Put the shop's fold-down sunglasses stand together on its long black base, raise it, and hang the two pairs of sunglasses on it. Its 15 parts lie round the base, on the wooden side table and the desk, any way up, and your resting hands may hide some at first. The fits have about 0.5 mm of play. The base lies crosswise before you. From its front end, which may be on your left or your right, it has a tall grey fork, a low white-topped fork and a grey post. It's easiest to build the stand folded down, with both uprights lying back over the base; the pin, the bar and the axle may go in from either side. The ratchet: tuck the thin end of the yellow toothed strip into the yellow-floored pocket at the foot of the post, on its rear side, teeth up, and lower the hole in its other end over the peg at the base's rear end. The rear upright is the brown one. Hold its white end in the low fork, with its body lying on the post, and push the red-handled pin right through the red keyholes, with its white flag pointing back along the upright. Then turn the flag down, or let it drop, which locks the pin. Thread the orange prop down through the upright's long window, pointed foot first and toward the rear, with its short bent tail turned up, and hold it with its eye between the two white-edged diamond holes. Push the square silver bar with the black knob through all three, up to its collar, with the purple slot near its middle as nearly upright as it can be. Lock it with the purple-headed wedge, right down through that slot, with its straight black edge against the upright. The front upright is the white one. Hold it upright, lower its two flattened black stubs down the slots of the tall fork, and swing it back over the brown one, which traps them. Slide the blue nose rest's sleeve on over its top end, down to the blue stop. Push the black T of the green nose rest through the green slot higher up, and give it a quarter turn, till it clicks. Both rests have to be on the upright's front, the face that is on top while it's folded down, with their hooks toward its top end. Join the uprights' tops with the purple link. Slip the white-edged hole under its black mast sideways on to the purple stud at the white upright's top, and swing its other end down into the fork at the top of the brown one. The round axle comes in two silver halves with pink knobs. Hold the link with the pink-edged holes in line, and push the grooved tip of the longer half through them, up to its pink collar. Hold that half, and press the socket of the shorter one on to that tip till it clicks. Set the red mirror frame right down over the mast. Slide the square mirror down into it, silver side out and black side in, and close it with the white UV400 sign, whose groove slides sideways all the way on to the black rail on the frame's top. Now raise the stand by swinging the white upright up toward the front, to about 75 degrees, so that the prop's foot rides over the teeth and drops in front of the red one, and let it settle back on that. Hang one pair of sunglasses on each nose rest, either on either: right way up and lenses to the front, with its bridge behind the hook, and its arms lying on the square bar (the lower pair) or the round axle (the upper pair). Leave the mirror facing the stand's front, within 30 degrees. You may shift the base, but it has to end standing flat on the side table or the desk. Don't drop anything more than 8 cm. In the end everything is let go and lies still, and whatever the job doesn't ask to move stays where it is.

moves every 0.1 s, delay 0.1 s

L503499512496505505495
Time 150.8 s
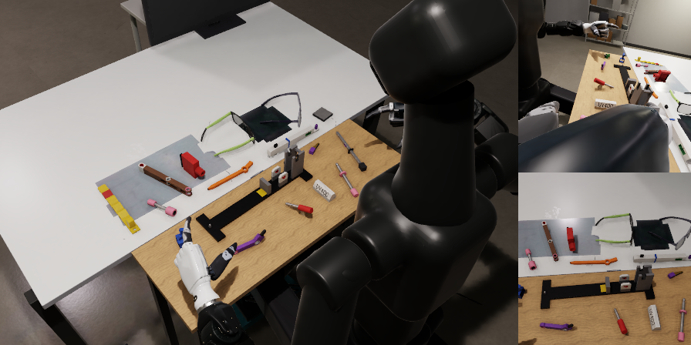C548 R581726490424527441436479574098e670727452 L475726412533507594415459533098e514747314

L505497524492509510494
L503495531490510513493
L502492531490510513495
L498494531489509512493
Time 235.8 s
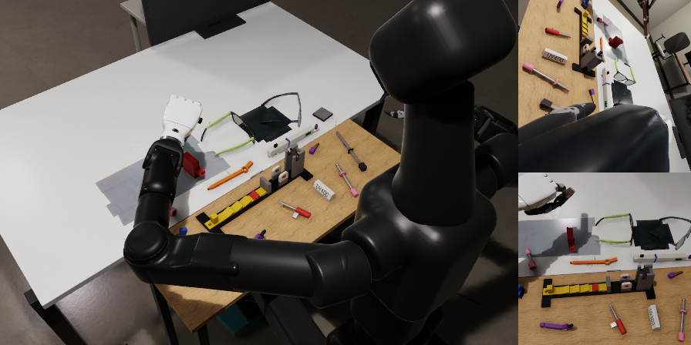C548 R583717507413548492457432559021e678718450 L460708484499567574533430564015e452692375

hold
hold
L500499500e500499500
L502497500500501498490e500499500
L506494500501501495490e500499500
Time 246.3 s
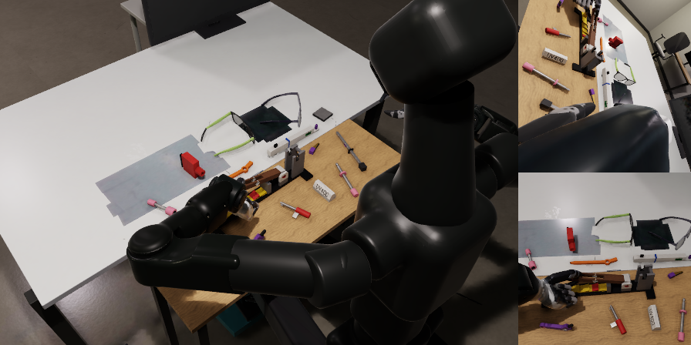C548 R583717507413548492457432559022e678718450 L489744461530526592479596480015e453695375

hold
L499502500
L497505499
L497506499
L497507498
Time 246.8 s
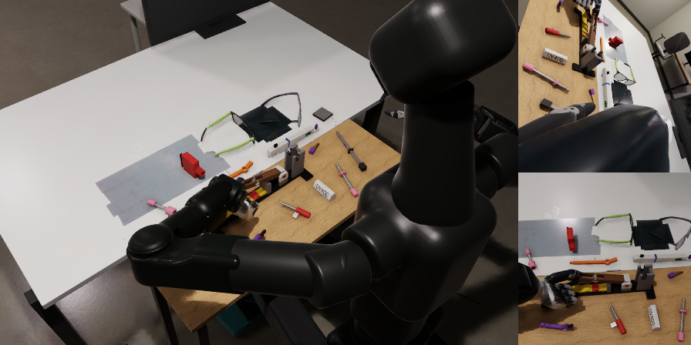C548 R583717507413548492457432559022e678718450 L489745461530525592479596480015e453695375

L497507498500501500490
L497506499
L498504499
L498502499
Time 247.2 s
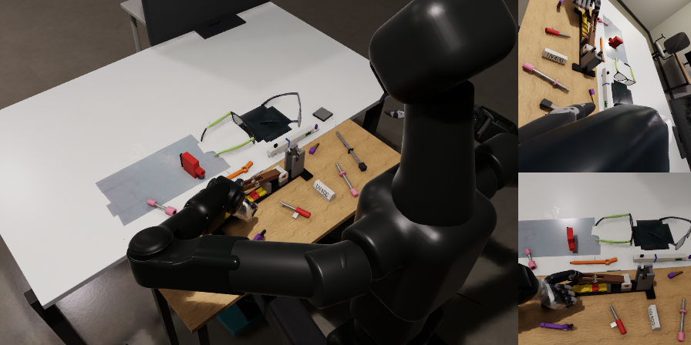C548 R583717507413548492457432559022e678718450 L489746462531525592479596481015e453696374

L498502498
L498502498
L499502499
hold
hold
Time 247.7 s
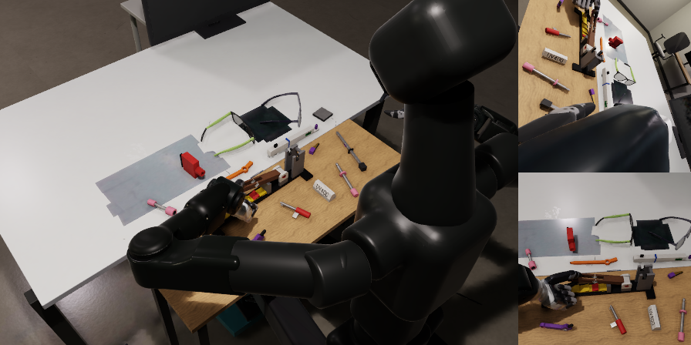C548 R583717507413548492457432559022e678718450 L489746461531525592479596481015e453696374

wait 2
R500500500500500500511
R500500500500500500511
R500500500500500500507
hold
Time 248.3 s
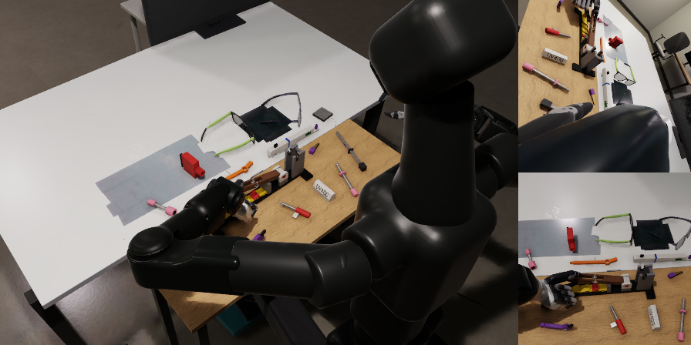C548 R583717507413548492457432559029e678718451 L489746461531525592479596481015e453696374

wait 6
R498501499e499501500
R493504495501498498500e497503503
R484509489502494497500e493506506
R474513483502491496500e488508511
R466516478503488495500e483511515
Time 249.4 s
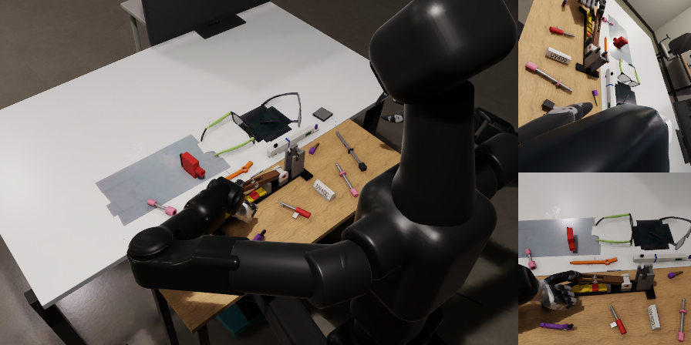C548 R578722503416552488451434556029e675720453 L489746461531525592479596481015e453696374

R460518472505485494500e478512518
R455518466506482493500e474513521
R452518460508480492500e469512524
R450518456510478492500e465511527
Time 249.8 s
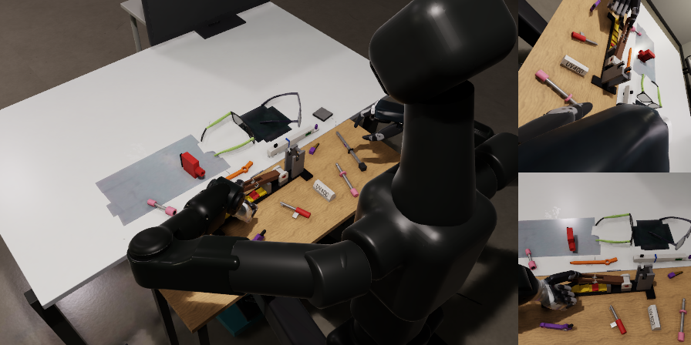C548 R561733488430566473429438534029e665724461 L489746461531525592479596481015e453696374

R451518451513476491500e461509529
R453517449515475490500e457506531
R456515448518474491500e454502532
R461515450521473491500e452498532
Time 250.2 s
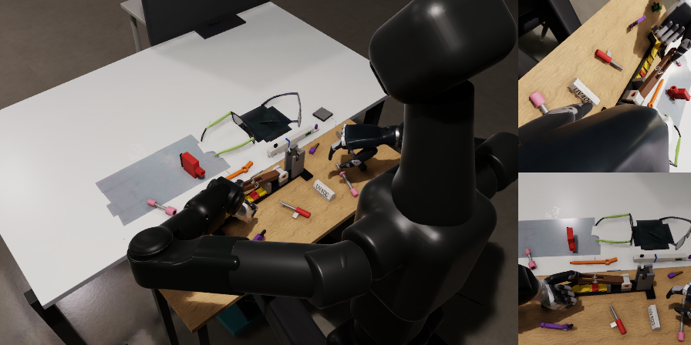C548 R547742471449580469415447501029e652726470 L489746461531525592479596481015e453696374

R467515452523473491500e450494532
R472514458525474492500e449489531
R478513463527474492500e449485529
R483512470528475493500e449481527
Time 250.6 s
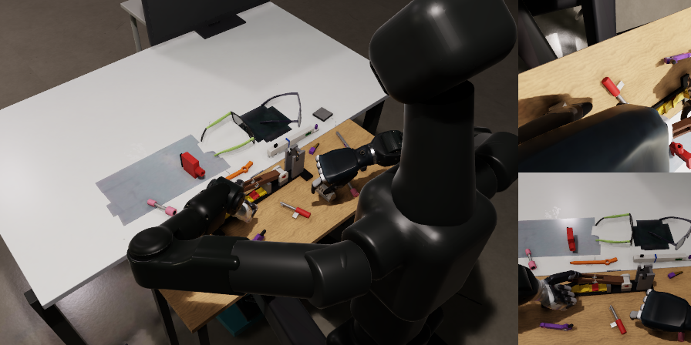C548 R537752453473596488418471452029e632722481 L489746461531525592479596481015e453696374

R486510477529476495500e450477524
R489508484529478496500e453475521
R491506490529480497500e455474518
R492503496527481498500e458473515
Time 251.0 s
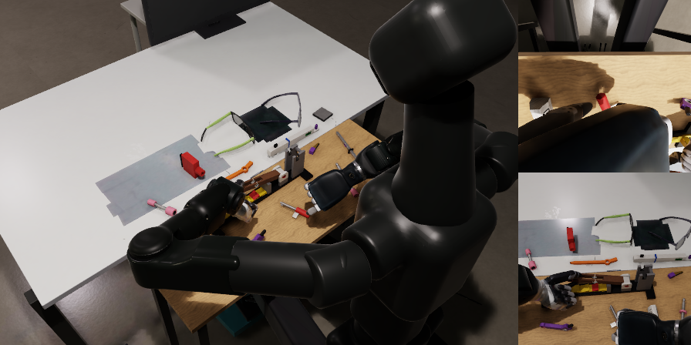C548 R534757448478596516432497427029e618715488 L489746461531525592479596481015e453696374

R494501500525483498500e463473512
R494499503523486499500e467474509
R495498504520487500500e472477507
R496497504516489500500e478481505
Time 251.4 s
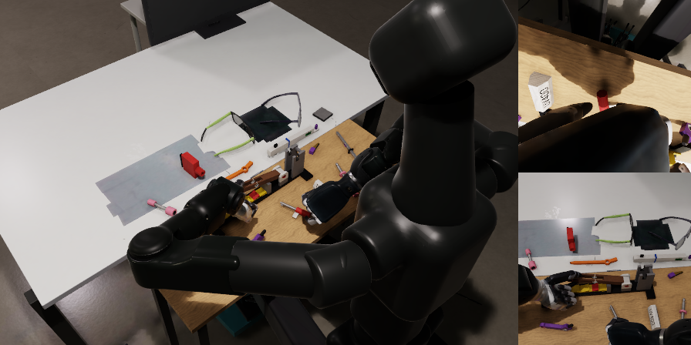C548 R532758449474587542449525418029e606706491 L489746461531525592479596481015e453696374

R497497504512493500500e484485503
R497497502508496501500e489491502
R498497500504498501500e494495501
hold
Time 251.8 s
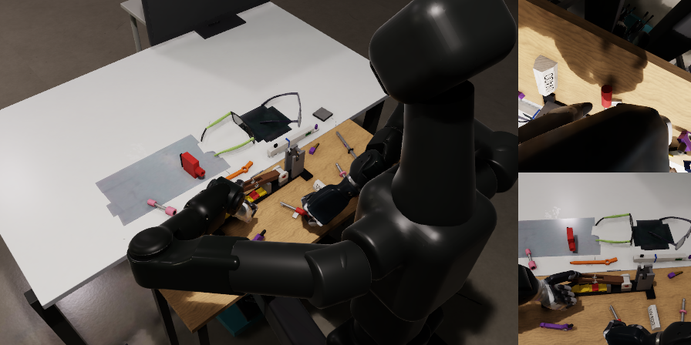C548 R532758450472583549453533418029e601703492 L489746461531525592479596481015e453696374

hold
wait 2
R498505502
R498510504
R499513504
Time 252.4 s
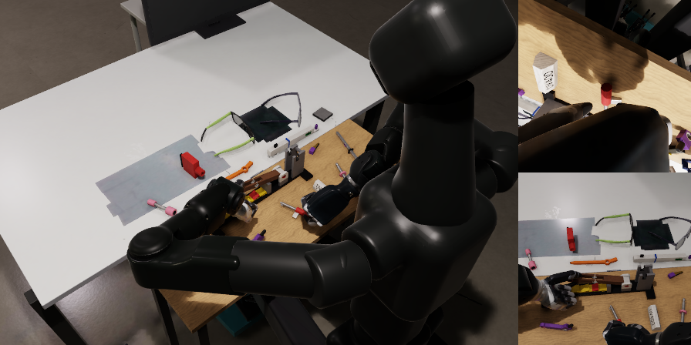C548 R531758451470582549454533418029e601703492 L489746461531525592479596481015e453696374

R500511503499500498500e497496501
R500509503e496494501
R497506504
R497506504
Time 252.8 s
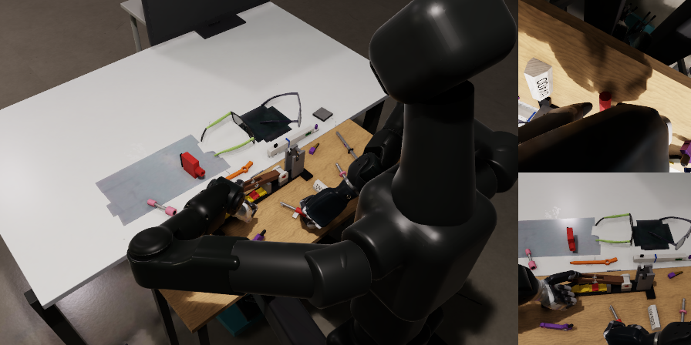C548 R531762452472583549454533418029e601703492 L489746461531525592479596481015e453696374

R499508503
R499508503
R500506501
R500503500
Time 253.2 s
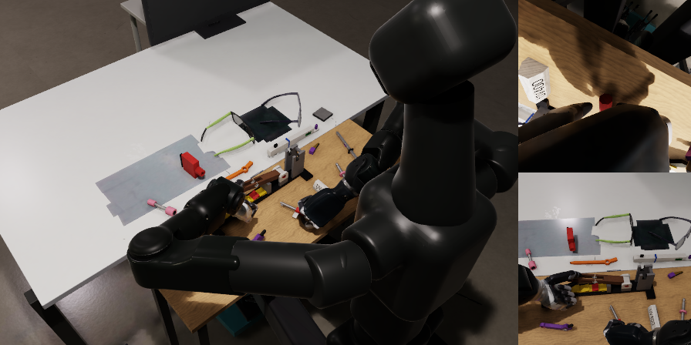C548 R530764453472582549454533418029e601703492 L489746461531525592479596481015e453696374

hold
hold
hold
R500501500499501500489
R500502500499501500489
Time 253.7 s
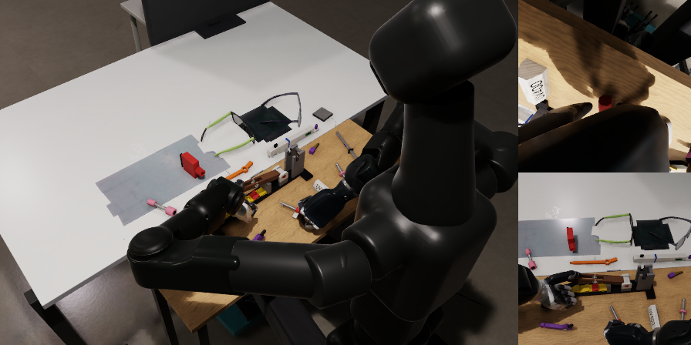C548 R530764453472583549454533418029e601703492 L489746461531525592479596481015e453696374

R500502500500500500493
R500502500
hold
hold
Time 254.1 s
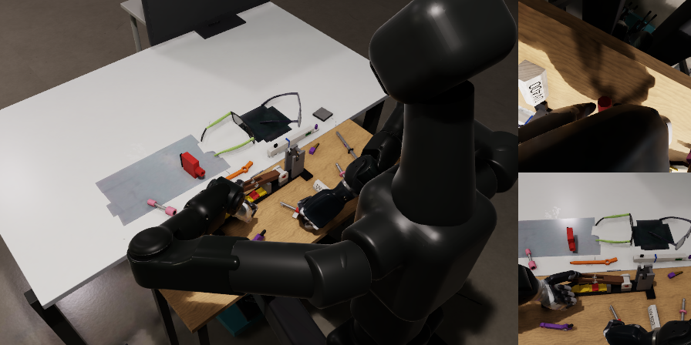C548 R530765453472583549454533418021e601704492 L489746461531525592479596481015e453696374

hold
hold
R500501500500500500482
R500501500500500500482
R500500500500500500490
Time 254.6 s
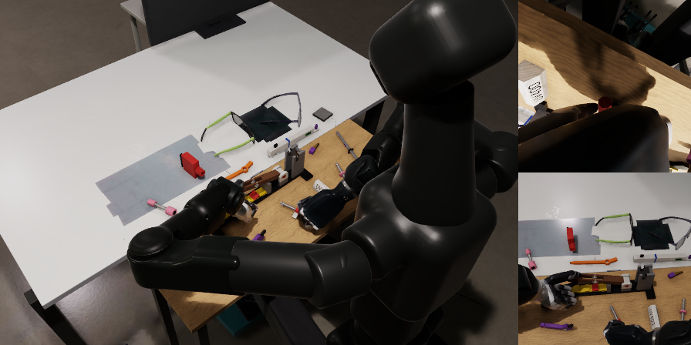C548 R530765453472583549454533418015e601703492 L489746461531525592479596481015e453696374

R500500500500500500490
R500500500500500500490
hold
R500500500
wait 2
R499480498499500501490
R498460496498499502490
R491466488494496508490
R485483484491494513490
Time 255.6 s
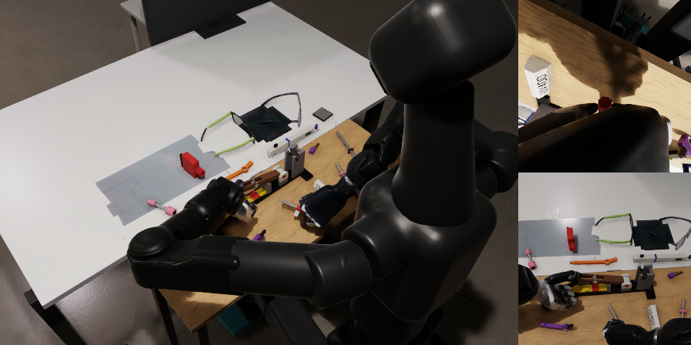C548 R528755448464584542456524414015e602703492 L489746461531525592479596481015e453696374

R496502478486495510490
R506507478484498508490
R516506483484502506490
R523505486483504504490
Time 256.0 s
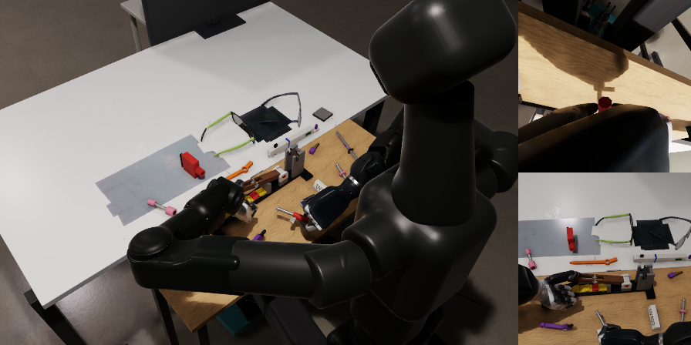C548 R529756440454585525457503410015e609707492 L489746461531525592479596481015e453696374

R524503497484508503490
R522502506485512502490
R514502521489516502490
R508502530492518503490
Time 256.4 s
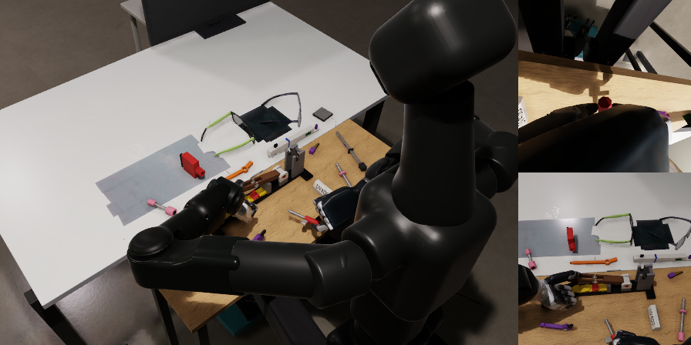C548 R536757441452587514446484417015e622712489 L489746461531525592479596481015e453696374

R502501535496517503490e530512489
R499501533499514502490e524513489
R499502527499511502490
R500502518499508501490
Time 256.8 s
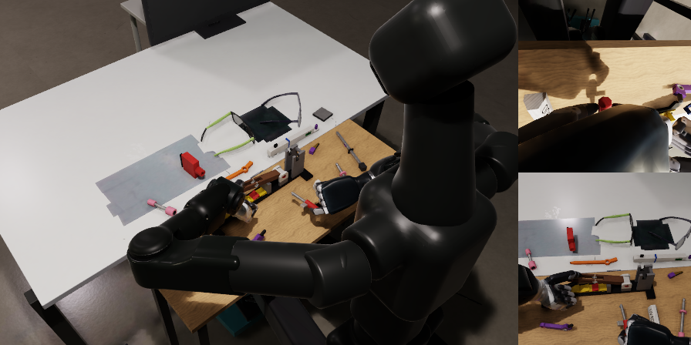C548 R535757454452585520432478430015e630716486 L489746461531525592479596481015e453696374

R497500515500505501490
R494498513500503501490e505507494
R493497513e505509494
R495499509499502501490
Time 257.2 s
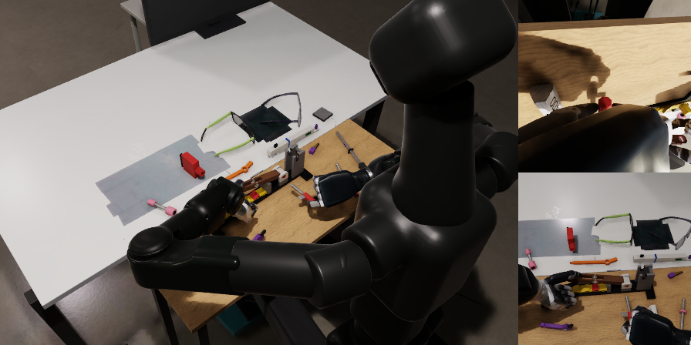C548 R533757459452585523429478433015e632718485 L489746461531525592479596481015e453696374

R496499507
R496498507500502501490
R495497507
R495498507
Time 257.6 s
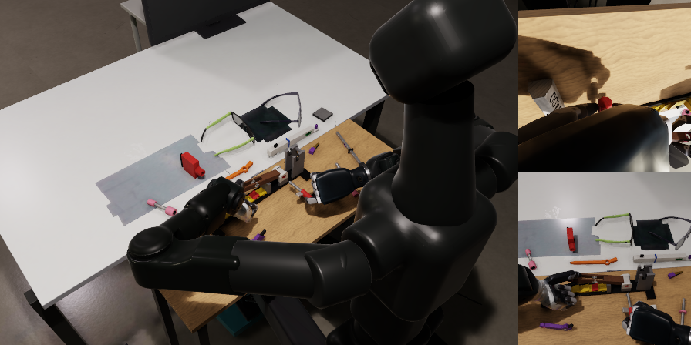C548 R532757461452585523428477435015e632719484 L489746461531525592479596481015e453696374

R496498505e501505497
R497496504e501505497
R499498500
hold
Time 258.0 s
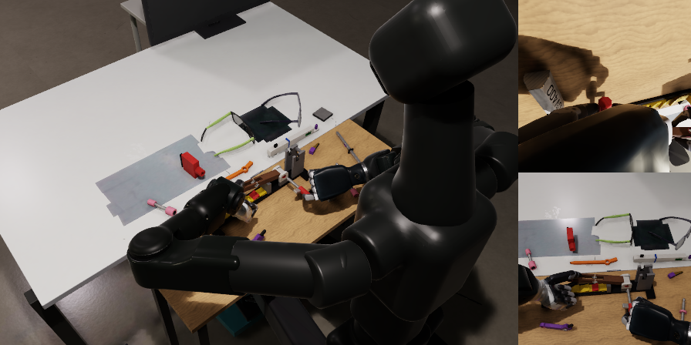C548 R531757463452584523428477435015e632720483 L489746461531525592479596481015e453696374

hold
hold
hold
hold
L499499499
L499499499500500501490
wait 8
R498502502501501498490
R497503504502501496490
R495500504
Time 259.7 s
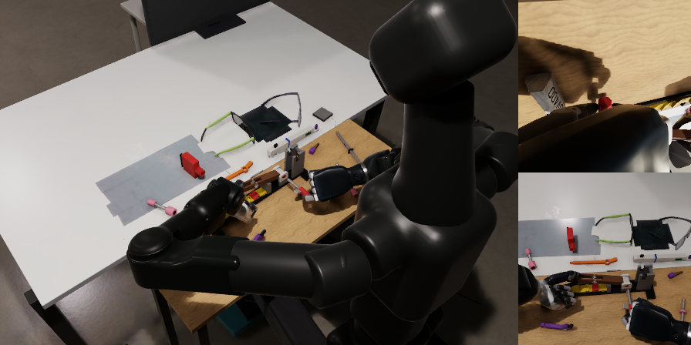C548 R531757463454585525427480435015e631720484 L489746461531525592479596481015e453696374

R494497504
R495499504
R496499504
R496500504
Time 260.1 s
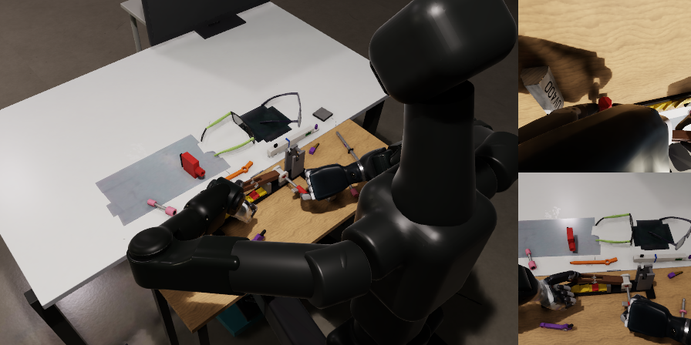C548 R530757465455586526426481435015e630719484 L489746461530525592479596481015e453696374

R496499504
R497499503
R498500503
hold
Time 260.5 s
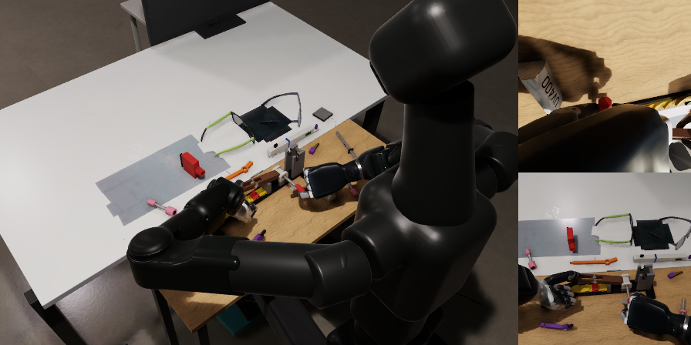C548 R529757466455585525427480435015e629719485 L489746461530525592479596481015e453696374

hold
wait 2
R500501501503499497490
R500501501506499495490
R499499501508499494490
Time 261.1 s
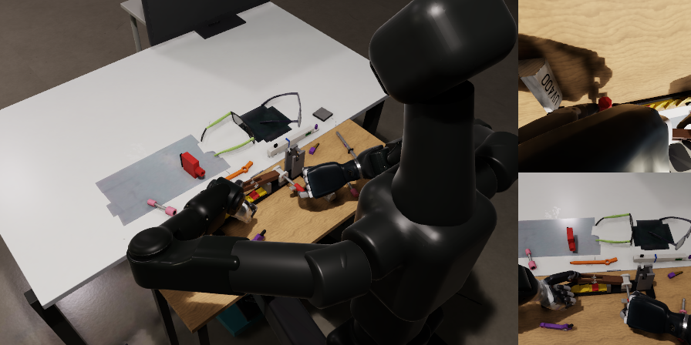C548 R528757466458586529426486434015e628718486 L489746461530525592479596481015e453696374

R499500500508498493490
R500500501500499502490
R500499503492500511490
R502502502487501515490
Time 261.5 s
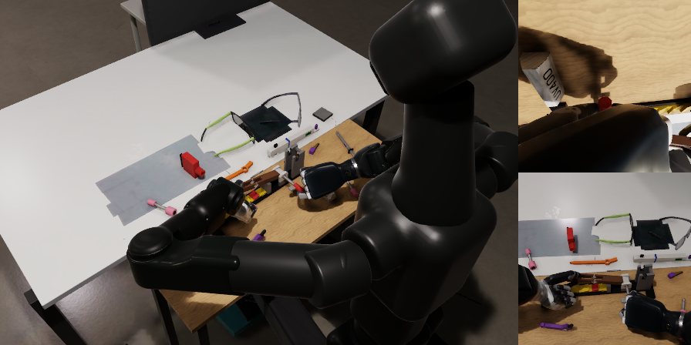C548 R528757467455585528428484433015e627718486 L489746461530525592479596481015e453696374

R503503502487501514490
R502503501497501502490
R501502500508501490490
R498499500508500491490
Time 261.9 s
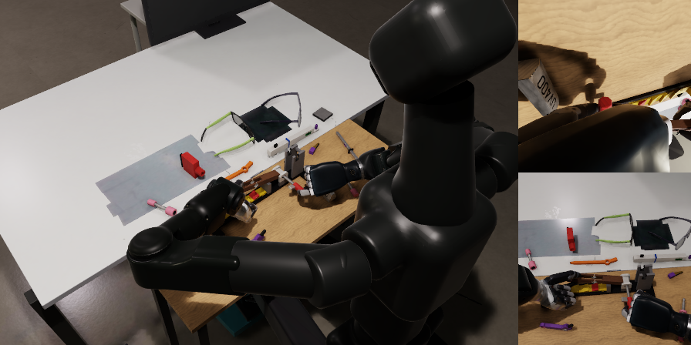C548 R528757467452584525428479434015e630719484 L489746461530525592479596481015e453696374

R497499500504499495490
R498499500503499497490
R499499501503500497490
R498500503501500500490
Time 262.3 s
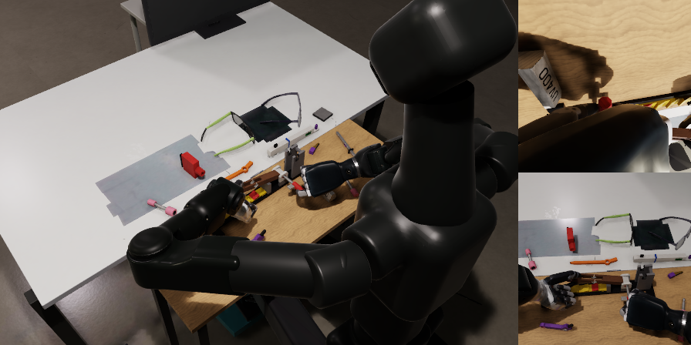C548 R527757468456585528427485433015e628718486 L489746461530525592478596481015e453696374

R498500505499500502490
R498500506498501503490
R498500504497501503490
R499501502
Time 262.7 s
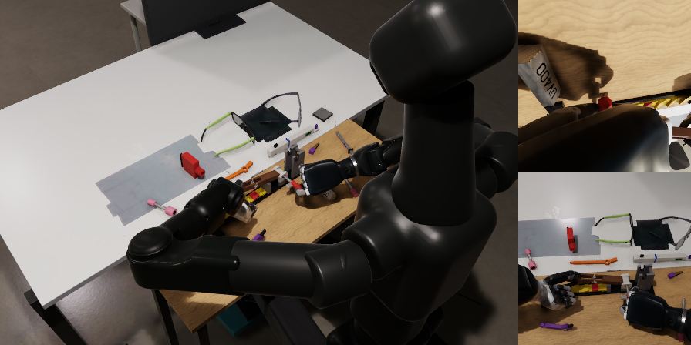C548 R526757469453584526428481433015e627718486 L488746461530525592478596481015e453696374

hold
hold
hold
R500500500496501502490
R499499500493501504490
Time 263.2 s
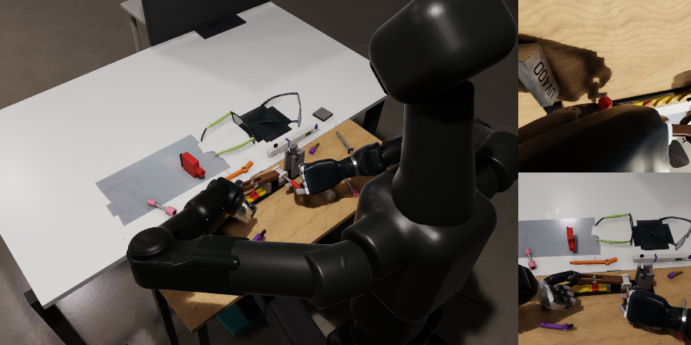C548 R526757469452584524428478434015e628718485 L488746461530525592478596481015e453696374

R500499501494499504490
R501501502496498503490
R501502502500498502490
R500503503503498501490
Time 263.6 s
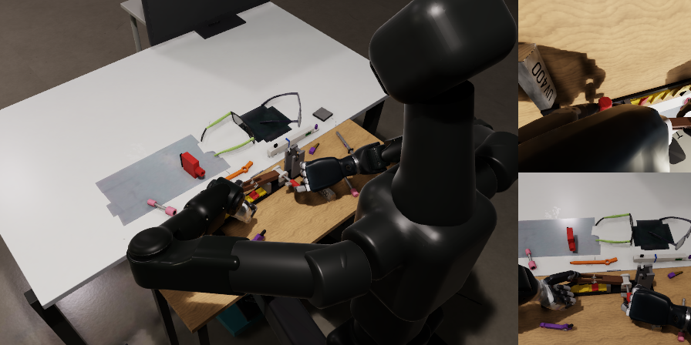C548 R526757470448583518430471435015e630719485 L488746461530525592478596481015e453696374

R499502502505499500490
R497501501507501499490
R496501500507503497490
R495500500505504495490
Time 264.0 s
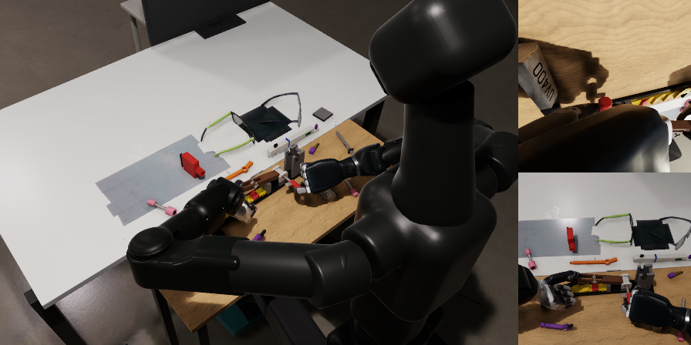C548 R525757470450583525429478433015e628719485 L488746461530525592478596481015e453696374

R495499500502503495490
R495497502500502495490
R497496504498500497490
R499497506497498499490
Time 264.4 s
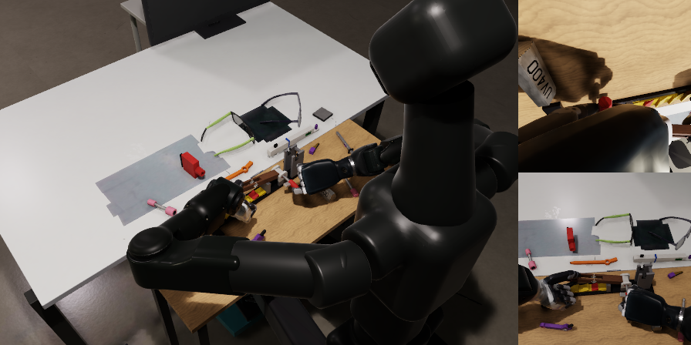C548 R524757470455586525426480435015e627718486 L488746461530525592478596481015e453696374

R500499506497497503490
R501500505498496506490
R500501503499498507490
R499502501500500507490
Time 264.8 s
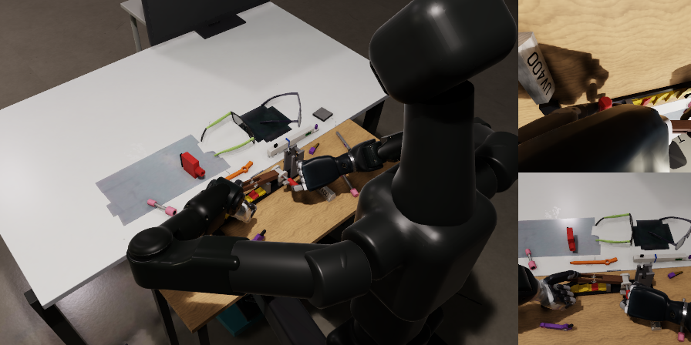C548 R524757471448583520431473433015e628718486 L488746461530525592478596481015e453696374

R498502501501502504490
R497501501501503501490
R497500500501502497490
R497500501502501495490
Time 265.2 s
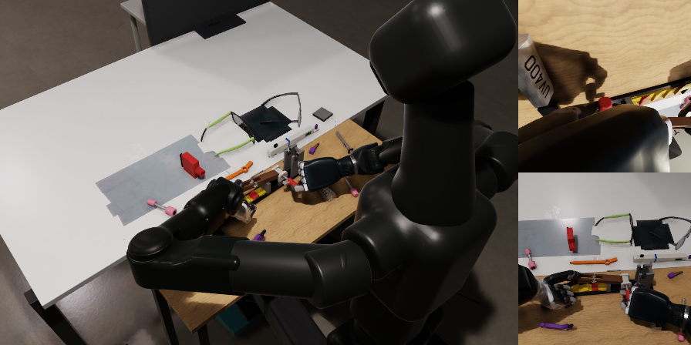C548 R524757471448582522430474434015e628719485 L488746461530525592478596481015e453696374

R497500502502500496490
R498499502
hold
hold
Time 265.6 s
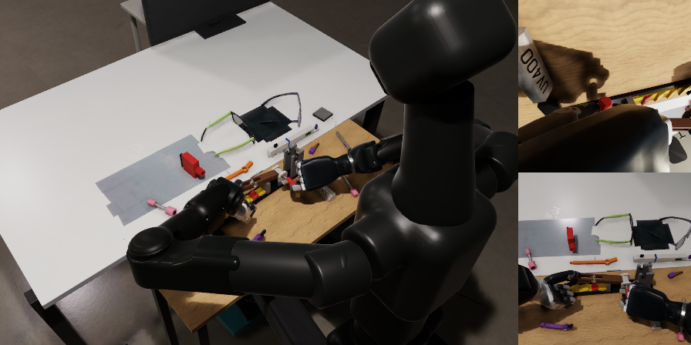C548 R523757472450583523429476434015e627719485 L488746461530525592478596481015e453696374

hold
R499499501496501502490
R499498503491502504490
R500499503493499504490
R502502503498497503490
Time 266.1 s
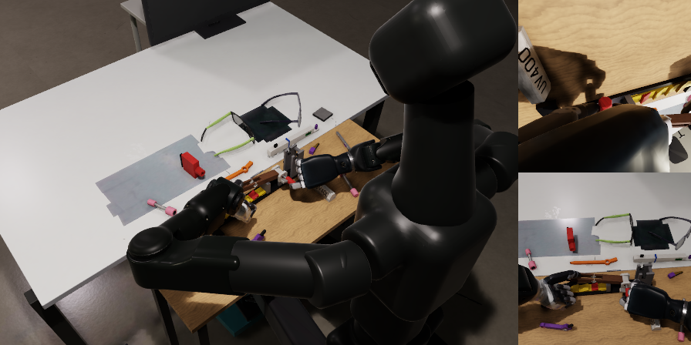C548 R523757472447583517430469436015e627719485 L488746461530525592478596481015e453696374

R500502503503498502490
R499502503506499501490
R498502502507502498490
R497501502508505496490
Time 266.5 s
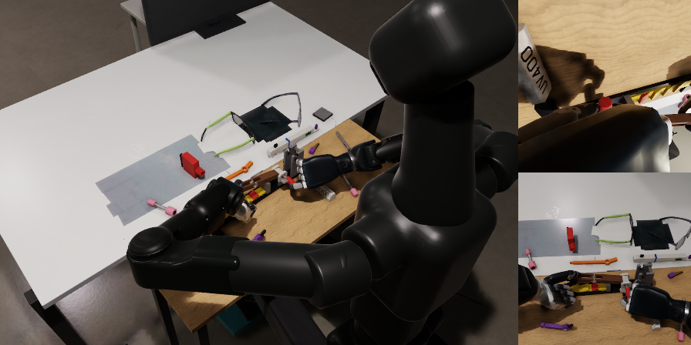C548 R523757472446582520431472433015e627719485 L488746461530525592478596481015e453696374

R497501501505505494490
R497500501502504494490
R497499504500502495490
R497498507497500497490
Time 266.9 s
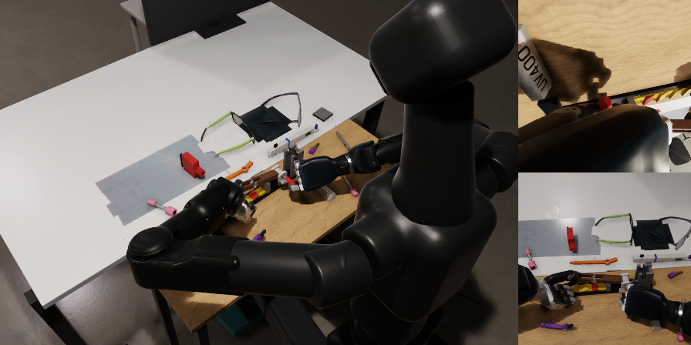C548 R522757472453585525427479435015e625718486 L488746461530525592478596481015e453696374

R498499508496498501490
R499500508496497505490
R500502505497498508490
R499502503498499509490
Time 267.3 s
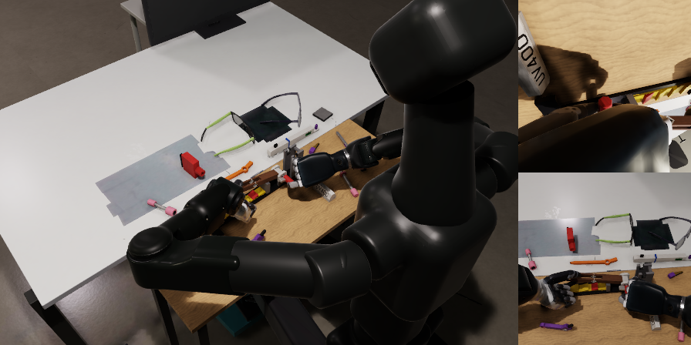C548 R521757474449584518431472433015e625718486 L488746461530525592478596481015e453696374

R499502502500502506490
R498502502502504502490
R498501503503503497490
R499501504502502493490
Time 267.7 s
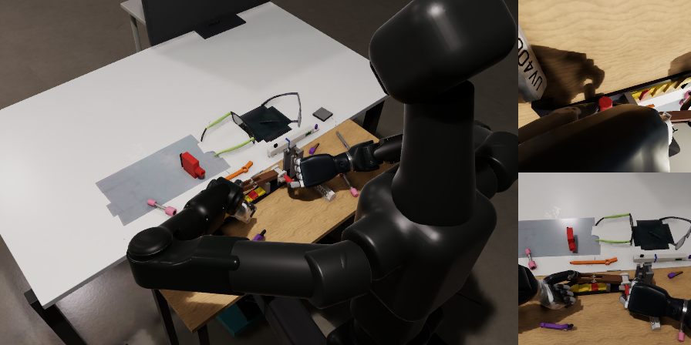C548 R521757474447582521430471435015e626719485 L488746461530525592478596481015e453696374

R499500504502501495490
R499500503
R500500502
hold
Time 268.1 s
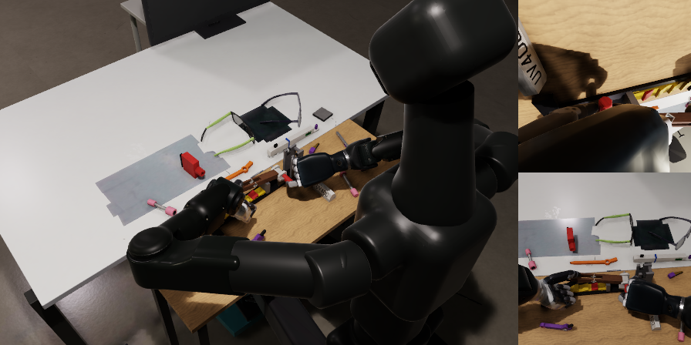C548 R521757474449583522429474434015e625718486 L488746461530525592478596481015e453696374

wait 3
R500501501500501500520
R500501501500501500520
R500501501500500500513
R499498499
R500498499
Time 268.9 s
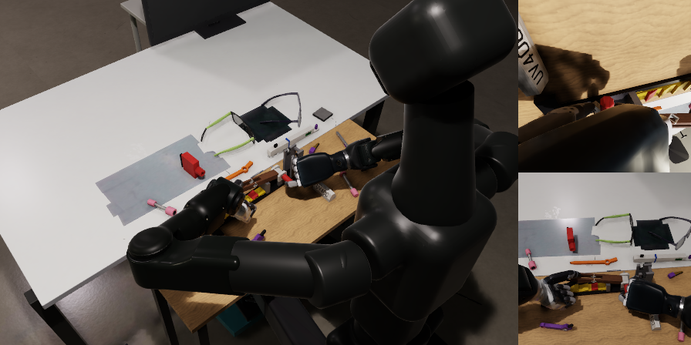C548 R521757475450583522429474435023e625718486 L488746461530525592478596481015e453696374

R500499499
hold
hold
hold
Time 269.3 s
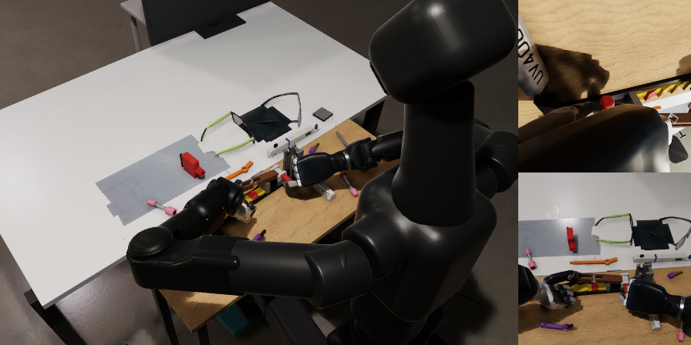C548 R521757475449583522429474435023e625718486 L488746461530525592478596481015e453696374

hold
L500500500500500500519
L500500500500500500519
L499500500500500500512
L500500500500500500505
hold
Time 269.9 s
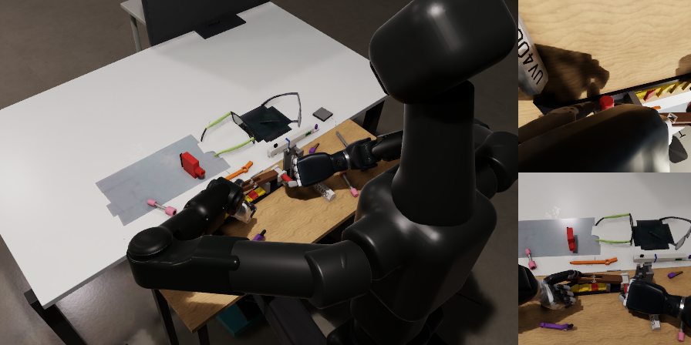C548 R521757475449583522429474435023e626718486 L488746461530525592478596481023e453696374

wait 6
R504489498
R508478496
R508476493494503499500
R504479491489505498500
